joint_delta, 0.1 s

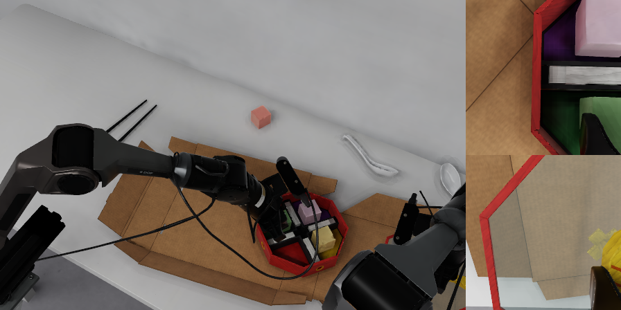R joints -21 101 -76 0 67 -113, 326 -417 118, 4 -1 -100, 100 5 4, 24. L joints -53 127 -95 11 34 -20, 335 -123 45, 35 -32 -88, -67 -75 0, 26. Camera -201 -297 984, 54 28 -79, 46 -89 0

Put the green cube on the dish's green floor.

R500500500500500500486 L500500500500500500517
